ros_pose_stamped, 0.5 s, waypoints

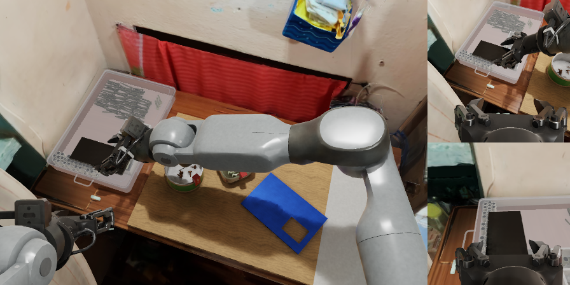R 638 193 61, 42 62 -66, 83 -56 0, 84. L 427 205 204, 56 -13 -82, -22 -98 1, 89. Camera 123 27 896, 49 -14 -86, -27 -96 0
right_pose: {position: {x: 0.6379, y: 0.1929, z: 0.0611}, orientation: {x: -0.805, y: -0.426, z: -0.364, w: 0.193}}
right_gripper: {position: 0.0838}
left_pose: {position: {x: 0.4272, y: 0.2054, z: 0.2038}, orientation: {x: 0.948, y: -0.103, z: 0.298, w: 0.036}}
left_gripper: {position: 0.0886}

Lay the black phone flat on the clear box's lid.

right_pose: {position: {x: 0.6397, y: 0.1934, z: 0.0943}, orientation: {x: -0.805, y: -0.426, z: -0.365, w: 0.194}}
right_gripper: {position: 0.0892}
left_pose: {position: {x: 0.4269, y: 0.2053, z: 0.2037}, orientation: {x: 0.948, y: -0.102, z: 0.298, w: 0.037}}
left_gripper: {position: 0.0894}
